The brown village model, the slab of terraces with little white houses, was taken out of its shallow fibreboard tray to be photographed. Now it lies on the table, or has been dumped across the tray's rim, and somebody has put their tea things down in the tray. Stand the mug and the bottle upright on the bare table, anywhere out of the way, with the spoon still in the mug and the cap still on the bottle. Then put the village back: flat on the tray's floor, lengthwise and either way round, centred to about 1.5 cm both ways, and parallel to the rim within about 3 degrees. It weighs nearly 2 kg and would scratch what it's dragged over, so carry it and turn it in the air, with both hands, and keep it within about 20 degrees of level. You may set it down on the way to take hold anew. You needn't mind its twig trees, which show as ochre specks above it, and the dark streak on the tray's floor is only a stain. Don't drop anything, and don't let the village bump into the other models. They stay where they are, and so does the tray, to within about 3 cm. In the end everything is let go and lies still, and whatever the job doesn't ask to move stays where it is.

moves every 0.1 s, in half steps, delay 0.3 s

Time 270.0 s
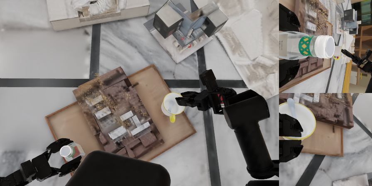C572 R561724315447580530574526562007e611667221 L453715258577541549554500416057e409651151

R535502526500510500494 L463500560502490501490
R534504525500510500494 L462500559502492501490
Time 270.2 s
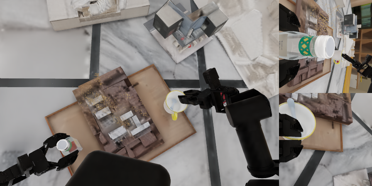C572 R565724317449580531576526560007e611666222 L449716263576541551556500417057e408653153

R535504526500510500494e506490512 L462502559500492500490
R534502528500510500494e506488515 L462500559501490498490
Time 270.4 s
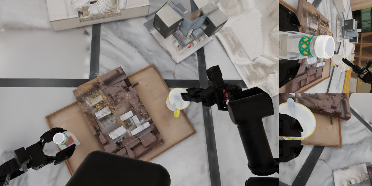C572 R568724320450580533578525557007e610666223 L445716269574541554559499419057e406656156

R537504525500510497494 L462500559503490500490
R534504525498510499494 L462500559502490501490
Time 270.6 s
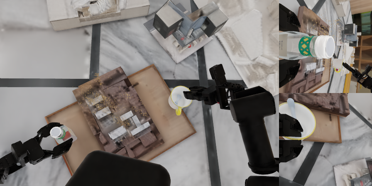C572 R571724322451580535580526554007e611666224 L442716275572541556562499421057e405659159

R534504525500510500494 L463500560500490500490
R534504525500510500494 L463500560500492500490
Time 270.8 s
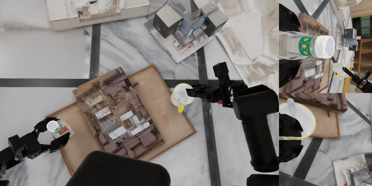C572 R575724325452580536582525552007e611665225 L438716280570540559564499423057e403661163

R534504525500510500494 L464500558502492501490
R534502528500510500494 L464500558502490501490
